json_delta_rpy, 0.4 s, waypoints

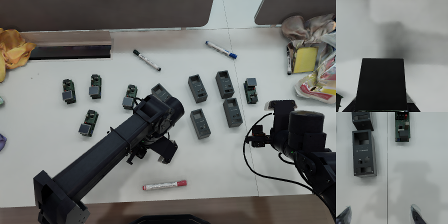R 345 -299 141, 57 1 -82, 1 -100 0, 57. L 335 80 83, 6 32 -95, -86 50 11, 39. Camera 158 -3 756, 38 -2 -93, -3 -100 1

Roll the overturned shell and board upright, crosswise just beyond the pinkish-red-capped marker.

{"right": {"position": {"x": 0.1, "y": -0.2, "z": 0.1}, "rotation": {"roll": 0.1, "pitch": 0.1, "yaw": 0.0}}, "left": {"position": {"x": -4.3, "y": 29.8, "z": 30.2}, "rotation": {"roll": -33.6, "pitch": 12.5, "yaw": -7.4}, "grip": 0.00}}
